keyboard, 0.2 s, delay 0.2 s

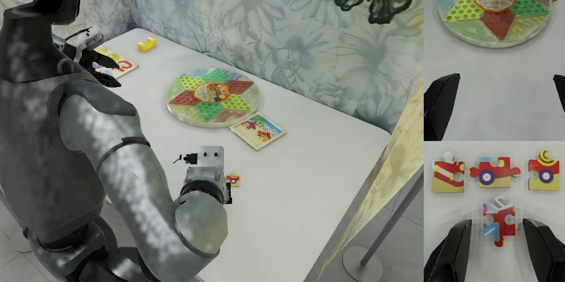R 0 560 415, 3 82 57, 100 0 -4, 43. L -242 452 707, 79 58 19, 25 -1 -97, 81. Camera 579, 0 70 72, 100 0 0

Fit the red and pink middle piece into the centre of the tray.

-
